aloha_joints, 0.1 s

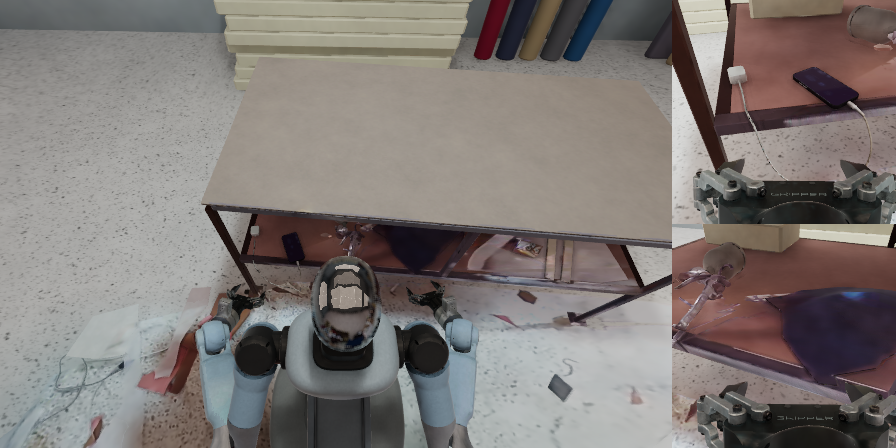R joints -110 78 71 136 18 -32 -38, 307 -324 87, 80 22 -56, 27 -96 1, 104. L joints 108 -78 -72 -135 -15 33 41, 300 337 71, 78 -20 -59, -26 -96 -2, 104. Camera -172 29 1271, 54 -2 -84, -1 -100 1
[1.884, -1.360, -1.263, -2.353, -0.261, 0.584, 0.716, 1.00, -1.920, 1.357, 1.242, 2.379, 0.309, -0.550, -0.663, 1.00]

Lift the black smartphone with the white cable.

[1.869, -1.375, -1.231, -2.372, -0.244, 0.613, 0.677, 1.00, -1.920, 1.357, 1.242, 2.379, 0.309, -0.550, -0.663, 1.00]
